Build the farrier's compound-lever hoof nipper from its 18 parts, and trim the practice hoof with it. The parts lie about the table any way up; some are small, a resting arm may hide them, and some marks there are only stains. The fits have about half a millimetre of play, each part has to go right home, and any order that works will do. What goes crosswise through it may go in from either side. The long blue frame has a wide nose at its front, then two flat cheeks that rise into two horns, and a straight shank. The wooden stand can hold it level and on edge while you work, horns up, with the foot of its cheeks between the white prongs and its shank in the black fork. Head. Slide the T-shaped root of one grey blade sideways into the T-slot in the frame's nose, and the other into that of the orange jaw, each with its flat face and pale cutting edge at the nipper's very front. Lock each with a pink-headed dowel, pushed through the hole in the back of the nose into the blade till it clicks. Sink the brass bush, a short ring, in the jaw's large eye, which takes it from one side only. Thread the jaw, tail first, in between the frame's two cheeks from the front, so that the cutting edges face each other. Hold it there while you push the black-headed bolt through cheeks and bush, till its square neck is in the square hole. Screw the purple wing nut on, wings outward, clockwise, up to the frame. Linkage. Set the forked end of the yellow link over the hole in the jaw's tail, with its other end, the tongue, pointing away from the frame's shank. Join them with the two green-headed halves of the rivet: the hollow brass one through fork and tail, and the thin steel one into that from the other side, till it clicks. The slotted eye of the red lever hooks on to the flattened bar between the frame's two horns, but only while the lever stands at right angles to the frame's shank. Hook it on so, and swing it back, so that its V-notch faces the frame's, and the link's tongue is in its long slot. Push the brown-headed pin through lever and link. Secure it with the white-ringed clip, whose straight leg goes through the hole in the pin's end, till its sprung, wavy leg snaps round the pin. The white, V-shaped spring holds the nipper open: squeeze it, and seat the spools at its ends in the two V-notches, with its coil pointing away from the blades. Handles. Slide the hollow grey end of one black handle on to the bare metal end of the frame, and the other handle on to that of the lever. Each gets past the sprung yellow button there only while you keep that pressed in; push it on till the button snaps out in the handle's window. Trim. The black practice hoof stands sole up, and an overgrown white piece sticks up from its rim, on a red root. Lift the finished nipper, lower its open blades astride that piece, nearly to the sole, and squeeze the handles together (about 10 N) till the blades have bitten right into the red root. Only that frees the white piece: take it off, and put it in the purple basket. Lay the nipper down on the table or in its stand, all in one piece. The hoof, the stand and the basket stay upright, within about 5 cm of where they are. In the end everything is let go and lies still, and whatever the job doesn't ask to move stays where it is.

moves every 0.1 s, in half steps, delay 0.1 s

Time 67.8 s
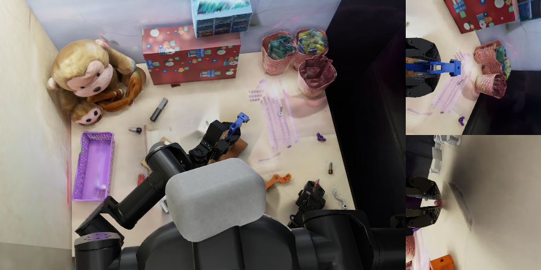C569 R601814319540571558418500557010e628710259 L526776364556550566576501435020e428743266

R502500500500500500491
R502500500500500500491
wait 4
R500480500
R500460500
R485438511498512506491
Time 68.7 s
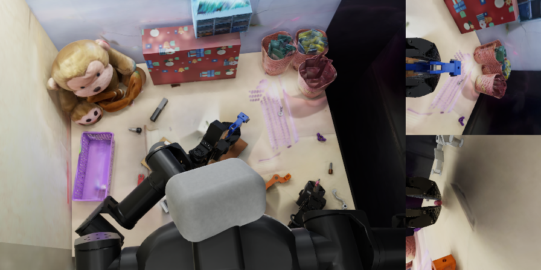C569 R601812319540571557418500557010e628709260 L526776364556550566576501435020e428743266

R471428522493522514491
R451428543495526522491
R447436549497528522491
R443440550496528524491
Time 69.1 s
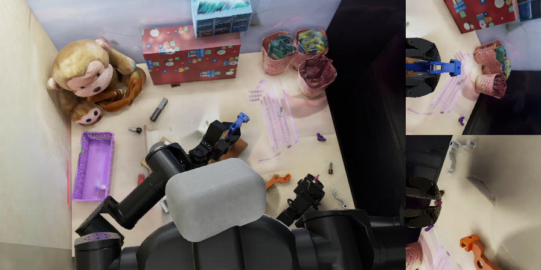C569 R596800322541579546428497570010e630704264 L526776364556550566576501435020e428743266

R439442552496526526491
R438442556498526528491
R438444556500526528490
R438444554500524528490
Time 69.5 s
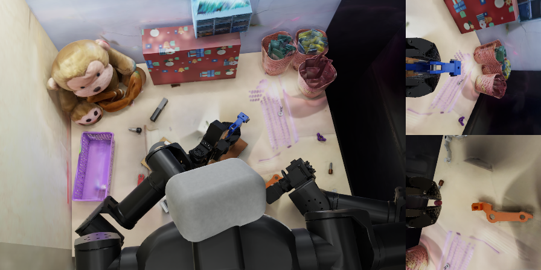C569 R585791330535588534445490583010e628706269 L526776364556550566576501435020e428743266

R439446552500524530490
R441446552500522530490
R442446552500522530490
R445448551500522530490
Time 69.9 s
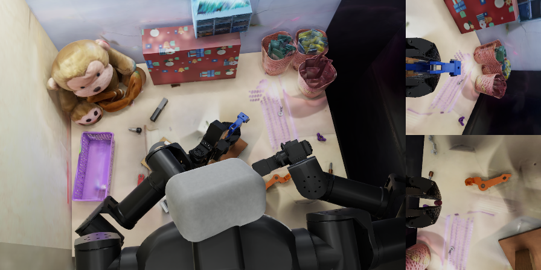C569 R573781339521594526462483591010e625710275 L526776364556550566576501435020e428743266

R445450551500522532490
R449454549498520532490
R451454547498520532490
R451454547500520532490
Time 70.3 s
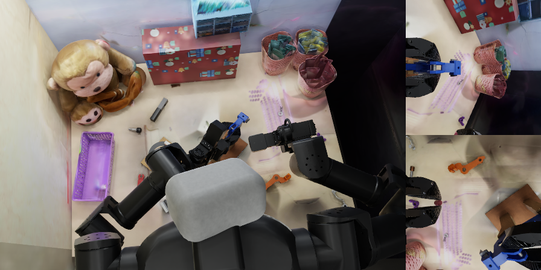C569 R562773347503598522480479596010e620714280 L526776364556550566576501435020e428743266

R451456545498520532490e484500531
R453460543498520532490e488496529
R457458545500518532490
R455462541498516534490
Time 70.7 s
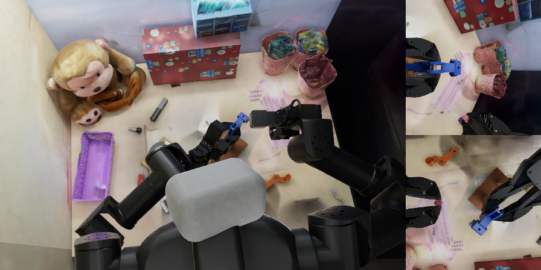C569 R552766355483597520498480598010e616716285 L526776364556550566576501435020e428743266

R457464541498518534490
R459468537498516534490
R460472535498516534490e476524502
R464476536496516536490e476524498
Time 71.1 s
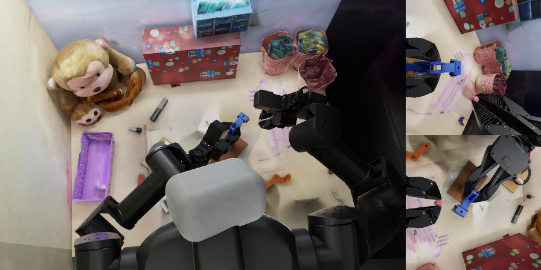C569 R542759362462590520513484598010e611722286 L526776364556550566576501435020e428743266

R466476534496514536490
R470484532496514536490
R470490528496514536490
R481508521494510526490
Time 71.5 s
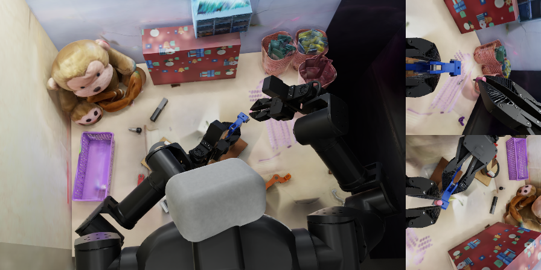C569 R535756368442579522525492596010e605728285 L526776364556550566576501435020e428743266

R489522513497506516490
R493524510497504512490
R496520506497504510490
R498516506499504508490
